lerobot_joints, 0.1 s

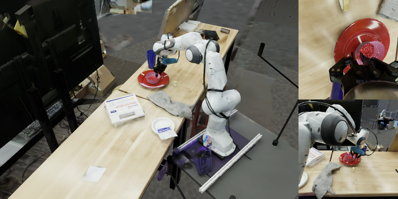R joints -12 31 0 -94 16 122 -21, 666 -82 39, 0 24 -97, 0 97 24, 31. Camera -609 1066 1231, 59 -49 -65, -64 -77 0
{"j1.pos": -11.6, "j2.pos": 30.9, "j3.pos": 0.2, "j4.pos": -94.4, "j5.pos": 16.4, "j6.pos": 121.8, "j7.pos": -21.0, "grip.pos": 35}

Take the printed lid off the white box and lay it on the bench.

{"j1.pos": -11.7, "j2.pos": 28.5, "j3.pos": -0.1, "j4.pos": -93.7, "j5.pos": 16.0, "j6.pos": 118.4, "j7.pos": -21.1, "grip.pos": 34}
